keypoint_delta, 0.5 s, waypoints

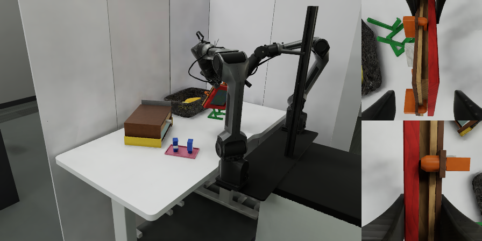R 243 415 1397, -60 79 -6, -53 -35 77, 26. L 150 358 1308, 33 75 58, 53 36 -77, 49. Camera 636, 0 38 92, 100 -1 0

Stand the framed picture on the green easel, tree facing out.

R500500500485490519513508479 L489475475528469527488492511
